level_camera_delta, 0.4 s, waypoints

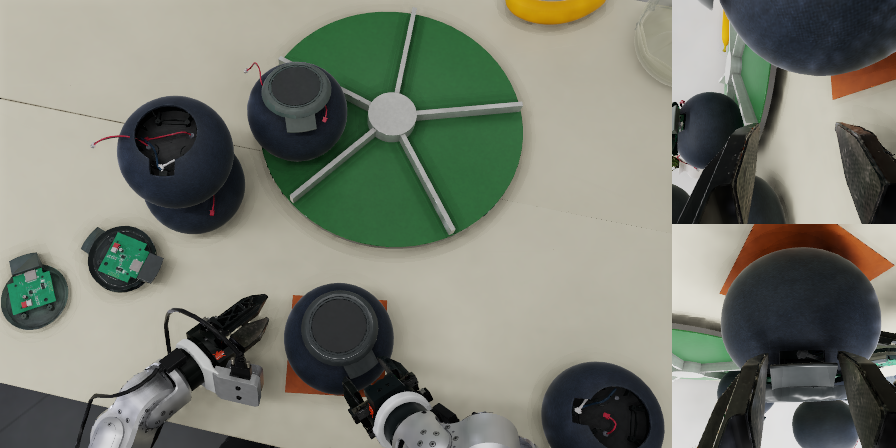R 35 736 72, -33 78 54, -85 0 -52, 38. L -96 782 152, 67 36 65, -5 89 -45, 42. Camera 842, 0 95 33, 100 0 0

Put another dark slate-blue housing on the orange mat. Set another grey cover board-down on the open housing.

R502502500500499500519 L500500500500500500499
